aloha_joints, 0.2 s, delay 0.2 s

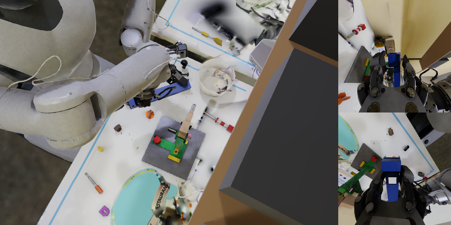R joints 37 -99 -39 -95 -125 -30 -61, 266 10 205, -17 -20 -97, -72 70 -2, 38. L joints 53 -39 5 -113 -26 -27 67, 378 135 198, 97 -25 0, -1 -2 100, 42. Camera 508 -254 1199, -13 26 -96, 90 44 0
[0.922, -0.682, 0.090, -1.977, -0.446, -0.469, 1.164, 0.35, 0.644, -1.720, -0.675, -1.654, -2.179, -0.518, -1.060, 0.32]

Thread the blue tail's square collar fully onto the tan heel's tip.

[0.963, -0.649, 0.114, -2.015, -0.381, -0.478, 1.206, 0.39, 0.692, -1.626, -0.700, -1.753, -2.206, -0.489, -1.049, 0.00]
